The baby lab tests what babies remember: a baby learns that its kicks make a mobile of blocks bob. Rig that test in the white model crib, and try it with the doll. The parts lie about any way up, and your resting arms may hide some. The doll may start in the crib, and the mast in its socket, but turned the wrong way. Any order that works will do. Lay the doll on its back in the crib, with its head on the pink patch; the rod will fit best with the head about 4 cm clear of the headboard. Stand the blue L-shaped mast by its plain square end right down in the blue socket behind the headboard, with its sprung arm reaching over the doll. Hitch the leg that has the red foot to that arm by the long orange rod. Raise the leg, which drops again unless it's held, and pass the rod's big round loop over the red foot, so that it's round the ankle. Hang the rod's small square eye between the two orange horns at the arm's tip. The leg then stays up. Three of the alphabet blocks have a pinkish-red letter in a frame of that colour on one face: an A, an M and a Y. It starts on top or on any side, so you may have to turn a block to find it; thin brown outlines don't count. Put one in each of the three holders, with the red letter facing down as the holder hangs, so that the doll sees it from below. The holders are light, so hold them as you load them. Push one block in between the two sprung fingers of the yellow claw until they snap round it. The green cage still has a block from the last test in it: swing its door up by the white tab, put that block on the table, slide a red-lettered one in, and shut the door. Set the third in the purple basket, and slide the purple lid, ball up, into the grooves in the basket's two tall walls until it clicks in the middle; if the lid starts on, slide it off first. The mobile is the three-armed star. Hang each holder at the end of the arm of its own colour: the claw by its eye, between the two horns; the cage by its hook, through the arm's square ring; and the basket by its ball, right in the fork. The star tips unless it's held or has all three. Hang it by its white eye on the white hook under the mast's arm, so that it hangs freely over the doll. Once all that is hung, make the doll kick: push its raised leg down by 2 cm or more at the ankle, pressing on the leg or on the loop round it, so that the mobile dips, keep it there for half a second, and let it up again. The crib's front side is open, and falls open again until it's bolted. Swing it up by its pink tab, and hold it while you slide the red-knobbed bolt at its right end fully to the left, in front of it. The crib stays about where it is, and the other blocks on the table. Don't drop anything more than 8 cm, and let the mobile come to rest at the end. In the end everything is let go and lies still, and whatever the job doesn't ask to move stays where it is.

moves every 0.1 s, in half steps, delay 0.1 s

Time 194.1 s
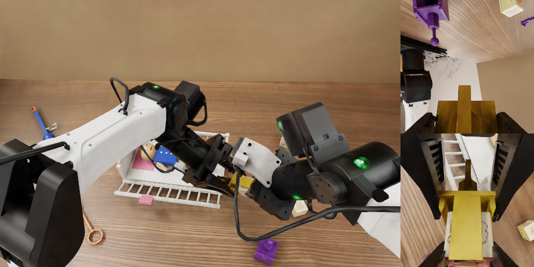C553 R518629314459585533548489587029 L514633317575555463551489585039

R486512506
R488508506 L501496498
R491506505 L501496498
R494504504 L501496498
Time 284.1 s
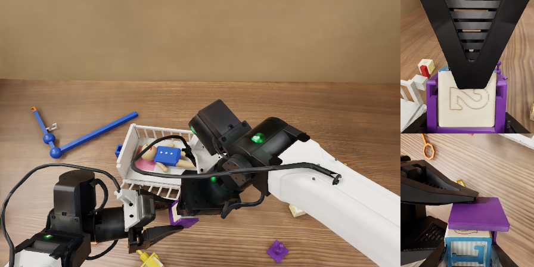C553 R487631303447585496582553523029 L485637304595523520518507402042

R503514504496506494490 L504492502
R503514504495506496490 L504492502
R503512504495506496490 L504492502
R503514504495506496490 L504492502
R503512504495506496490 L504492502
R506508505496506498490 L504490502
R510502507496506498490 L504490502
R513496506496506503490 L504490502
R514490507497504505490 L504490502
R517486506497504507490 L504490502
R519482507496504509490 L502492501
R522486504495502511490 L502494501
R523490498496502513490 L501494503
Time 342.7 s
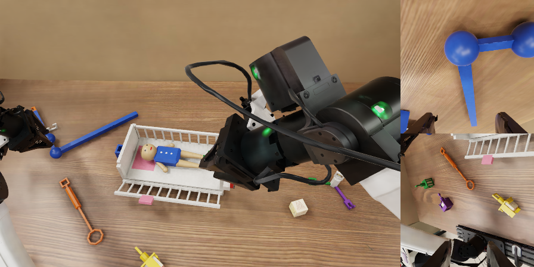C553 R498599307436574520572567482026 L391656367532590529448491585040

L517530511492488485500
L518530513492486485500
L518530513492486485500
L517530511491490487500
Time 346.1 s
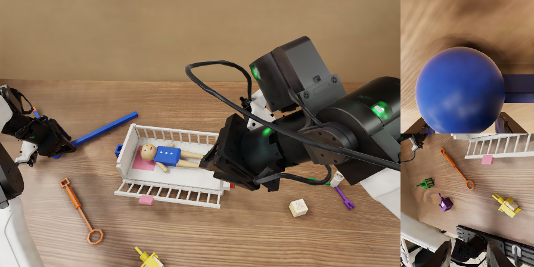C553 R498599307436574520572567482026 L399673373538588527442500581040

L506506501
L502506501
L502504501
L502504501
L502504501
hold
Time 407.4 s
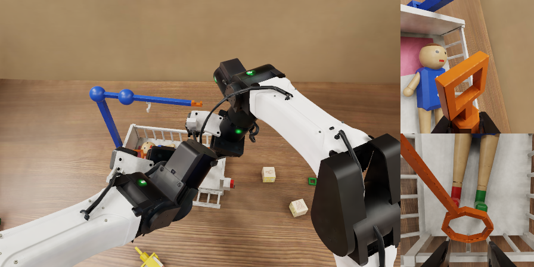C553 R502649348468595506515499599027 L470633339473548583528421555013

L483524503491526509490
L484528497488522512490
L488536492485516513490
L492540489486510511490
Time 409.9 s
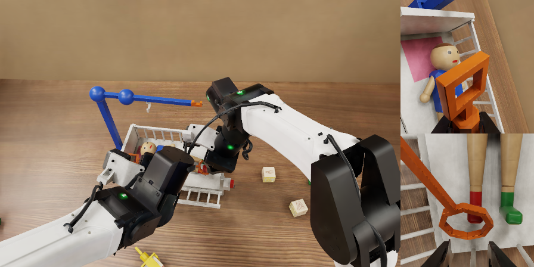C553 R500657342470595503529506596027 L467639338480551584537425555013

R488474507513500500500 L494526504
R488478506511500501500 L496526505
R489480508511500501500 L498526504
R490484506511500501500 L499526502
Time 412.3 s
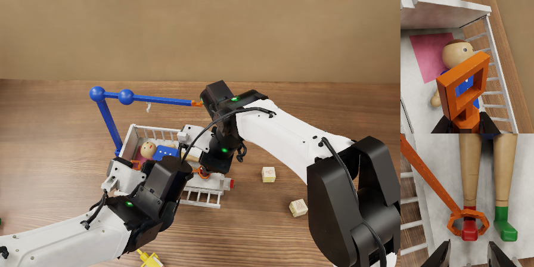C553 R497658344470595509529500596027 L466647339480551584536425555013

hold
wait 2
R499506497 L503498499
R499514497498500499500 L505498498
R500514496 L504498500
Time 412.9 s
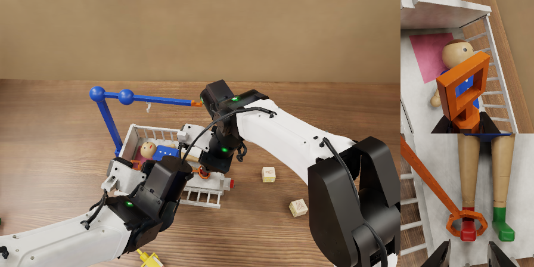C553 R497658344469595510529500596027 L466647339480551584536425555013

R497516496 L504498500500502500490
R496522498 L504498500
R497522496 L507498499
R496526498496500500500 L507498499
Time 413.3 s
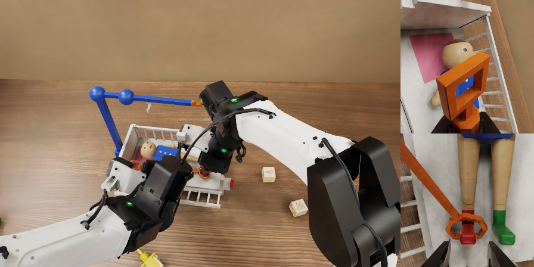C553 R496658344469594511529499596027 L466647339480551584536425555013

R496528500 L504498500
R496530500496500500500 L504498500
R497530496 L504498500
R499532493494500499500 L504498500
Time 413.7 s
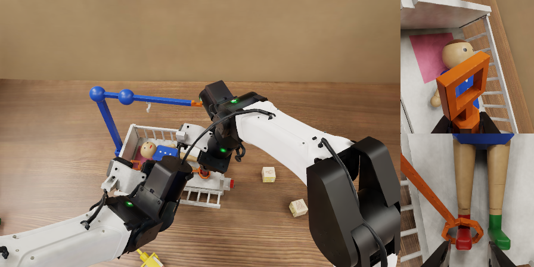C553 R496658346468594512529497596027 L466647339480551584536425555013

R499530493492500498500 L504498502
R500528491492500498500 L504498502
R499526493492500498500 L504498500
R499526493492500498500 L504498500
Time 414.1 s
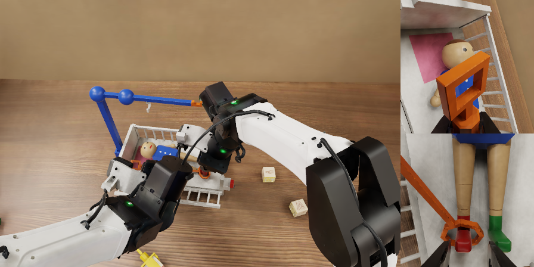C553 R496659345468594513529497596027 L466647339480551584537425555013

R499524493492500498500
R499524493494500499500
R500518496
R500510496
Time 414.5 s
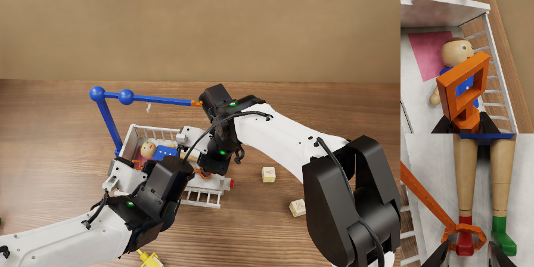C553 R496661345468594511529499596027 L467647339481551584537425554013

R499504497
hold
hold
hold
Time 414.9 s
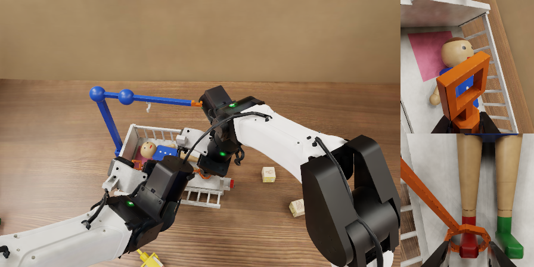C553 R496662344468594510529500596027 L467647339481551584537425555013

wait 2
R499500502500500500495
R499500502500500500495
R499500502500500500495
R499498502500500500495
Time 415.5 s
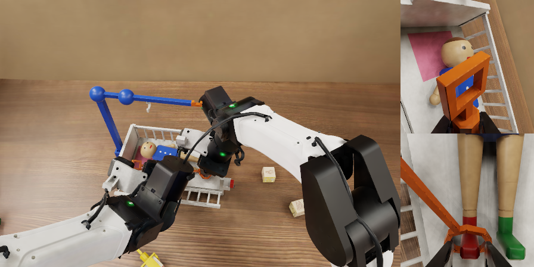C553 R496662344468594509529500596022 L467647339481551584537425554013

R499498502500500500495
R499498502500500500495
R499496502500500500495
R499496502500500500495
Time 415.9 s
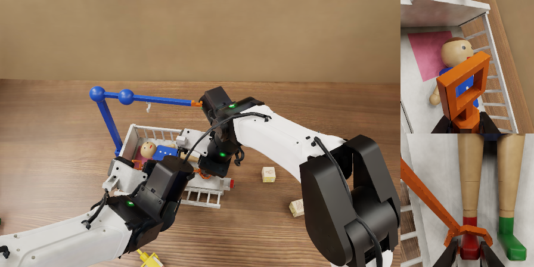C553 R496662344468594509529500596015 L467647339481551584537425554013

R499496502502500501495
R499496502502500501495
R499496502500500500495
R499496502500500500495
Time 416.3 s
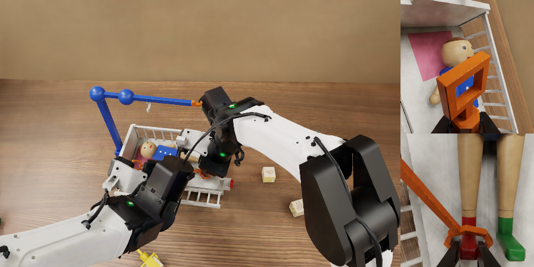C553 R496662344468594509529500596013 L467647339481551584537425554013

R499496502502500501509
R498496504
R499496502
R499496502
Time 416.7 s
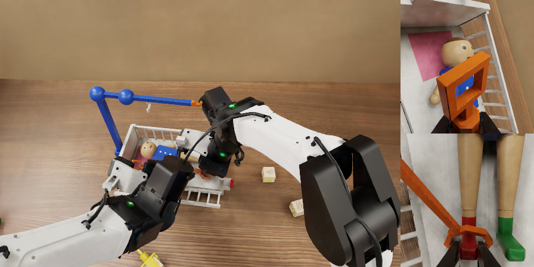C553 R496662344468594509529500596013 L467647339481551584537425554013

R499496502
R499496502
R499496502
R499496502
R499496502
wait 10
R503492504 L495496502
R504486506501502503500 L492494503499498497490
R502482505 L492494503500498496490
R499476506504502506500 L495492502500500491490
R497472507503502508500 L494490504500500491490
R497466507505502509500 L494490504498500490490
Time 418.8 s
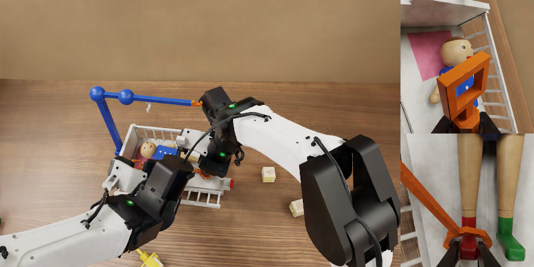C553 R496662344468594509529500596013 L467646339481552583536425555013

R494462508504500511500 L494490504499500493490
R492456507506500512500 L496486505500500491490
R490456506506500512500 L501484503502500496490
R490458506506500512500 L508482502504502502490
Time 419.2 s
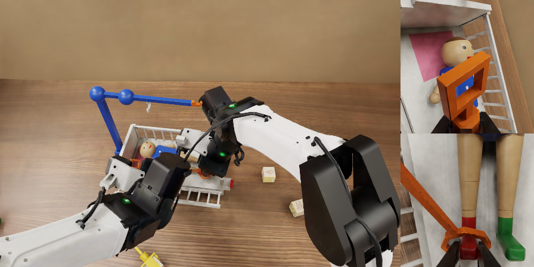C553 R495662344467594509529501596013 L466646339482553583536425556013

R492460507506500512500 L512480499506500505490
R492462507504500511500 L512476499508500511490
R492464507504500511500 L513476500508500515490
R492466507505500509500 L515476501507500517490
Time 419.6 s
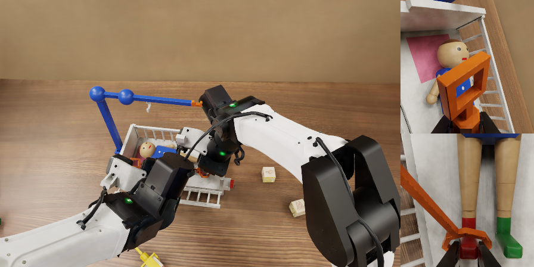C553 R495661344466593510529501596013 L467643339478550584539426554013

R495470506503500508500 L518480500507502517490
R496478505502500505500 L516486499505502518490
R496486503 L517490497504502520490
R497492501 L520494496503504521490
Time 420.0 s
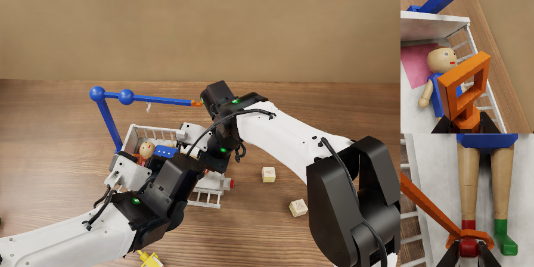C553 R494658345463592511529501596013 L468639339473543586545427551013

R498494499 L520494496503504521490
L518494495503504521490
L520494496503504521490
L520494496502504523490
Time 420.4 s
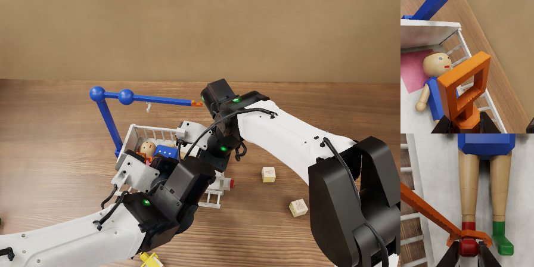C553 R494657345462592511529501596013 L470638338469539587552430549013

R503504499 L520492496503502526490
R504506500 L518490495505502527490
R504506500 L515486496506502525490
R504506500 L511484496507502523490
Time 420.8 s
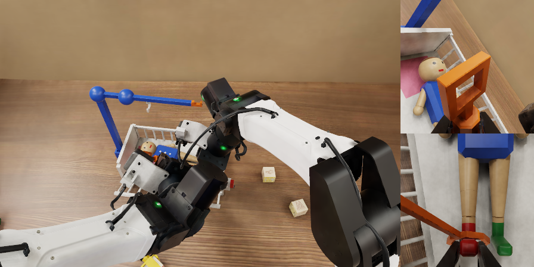C553 R494656345462592511529501596013 L473636337466532588560435547013

R503506499 L508484497504502520490
R503508499 L505484498504500520490
R504508500 L505484498504498520490
R504508500 L503482499506498521490
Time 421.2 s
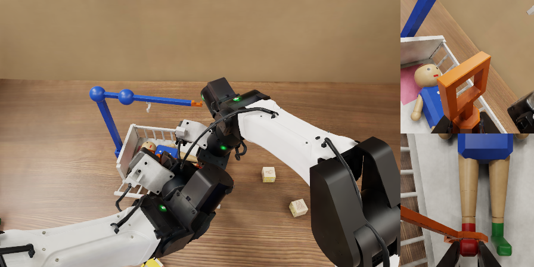C553 R494656345461592511529501596013 L474633337464527589566439545013

R503508499 L503482499506498521490
R503508499 L498490499503498517490
R503508499 L499498497500498513490
R504508500 L496502498500498509490
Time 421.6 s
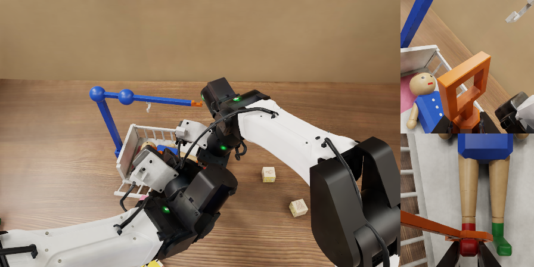C553 R494656345461592511529501596013 L475630337463523590569442543013

R504508500 L498504499499498506490
R503508499 L497504501499498506490
R503506499 L497504501499498506490
R503506499
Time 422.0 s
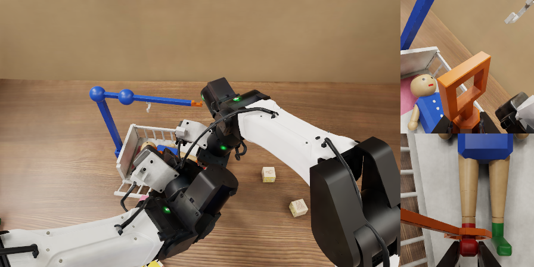C553 R494656345461592511529501596013 L475630337462522590570443544013

R504508500
R503506499
R503506499
R503506499
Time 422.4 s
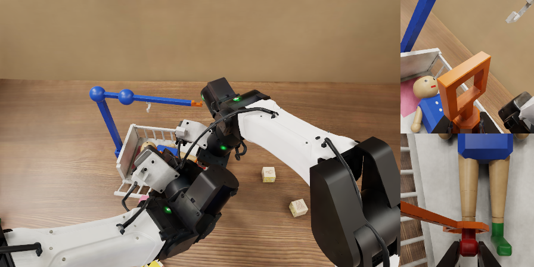C553 R494656345461592511529501596013 L475631337461522590570444544013

R503506499
R503506499
R503506499
R501506498
R501506498
R501506498
R503506499
R503506499
R501506498
R501504498
R501504498
R501504498
R501504498
R501504498
R501504498500500500514
R501504498500500500514
R499504497500500500507
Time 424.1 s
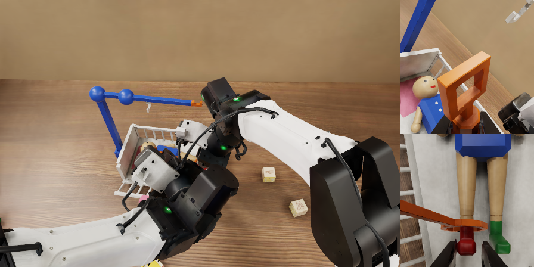C553 R495657345463592512530500595026 L475631337461522590570444544013

hold
hold
hold
hold
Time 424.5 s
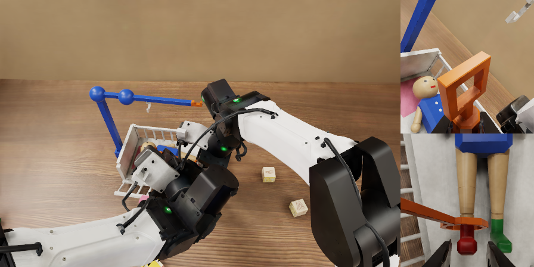C553 R495657346463592512530500595026 L475631337461522590570444544013

hold
R500480500
R504462502503500504500
R512448497
R519432494503498504500
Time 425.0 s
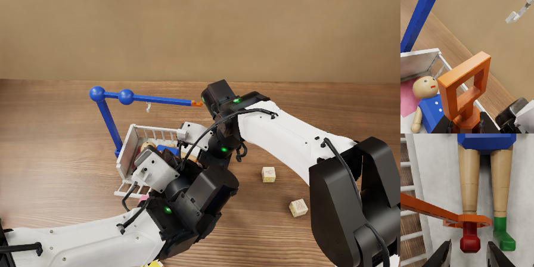C553 R496657343465593509530503595026 L475631337461522590570444544013

R513430500505498504500
R504432511512498508500
R495442515514496509500
R495448511512496508500
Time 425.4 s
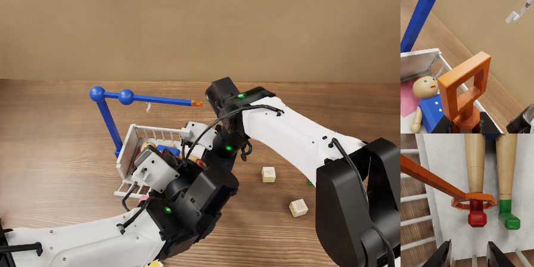C553 R498655343466594508531504595026 L475631337461522590570444544013

R494452513512496508500
R495452511512496508500
R495456511510498507500
R495470506506498505500
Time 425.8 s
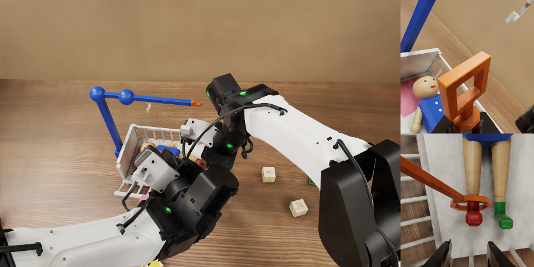C553 R497649344463592512530500595026 L475631337461522590570444544013

R497488501
hold
R501506498
R501506498
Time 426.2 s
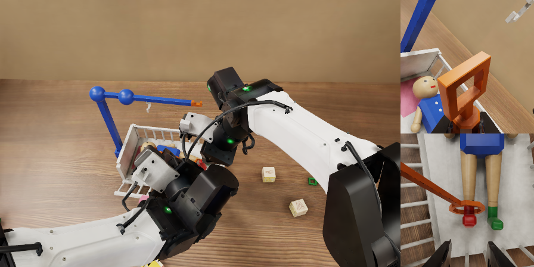C553 R497648344462592512529500596026 L475631337461522590570444544013

R500504500
R500504500
R500504500
R500504500
R500504500
R502504501
R500504500
R500504500
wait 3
R500504500
hold
R517502502499506497500
R536502504500512496500
R563500508503522490500
R585498508504530487500
R572490508506526487500
R573480515509528491500
